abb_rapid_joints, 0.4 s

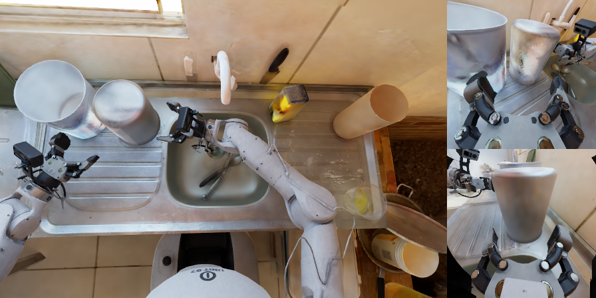R joints -14 -76 3 -56 -26 -33 -14, 542 148 110, 21 98 -1, 98 -21 0, 115. L joints 139 -13 -123 -105 12 -26 14, 454 368 142, 83 -55 -11, -53 -83 18, 114. Camera 284 9 866, 21 -8 -97, -2 -100 8
T_ROB_R: MoveAbsJ [-14.1,-76.5,3.0,-55.8,-26.2,-33.1,-13.9], vmax, fine, tool0;
T_ROB_R: g_MoveTo 114.6;
T_ROB_L: MoveAbsJ [138.9,-12.5,-123.4,-105.3,12.0,-26.3,13.5], vmax, fine, tool0;
T_ROB_L: g_MoveTo 114.2;

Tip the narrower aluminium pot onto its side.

T_ROB_R: MoveAbsJ [-14.0,-76.6,2.9,-55.8,-26.2,-33.1,-13.9], vmax, fine, tool0;
T_ROB_R: g_MoveTo 113.7;
T_ROB_L: MoveAbsJ [146.9,15.7,-108.5,-99.9,11.9,-11.5,49.7], vmax, fine, tool0;
T_ROB_L: g_MoveTo 114.5;
